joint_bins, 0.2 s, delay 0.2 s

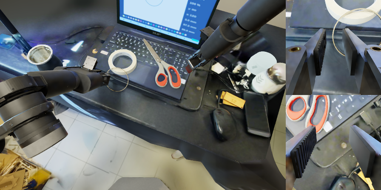R joints -10 71 9 -70 75 79 21, 590 -185 132, 21 12 -97, 50 -87 -1, 42. L joints -115 -91 152 -98 6 88 -43, 595 111 72, 57 -12 -81, -31 -95 -8, 21. Camera 307 -27 546, 41 0 -91, 0 -100 0

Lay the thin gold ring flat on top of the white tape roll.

128 128 128 128 128 128 128 147 129 131 128 125 126 124 135 75
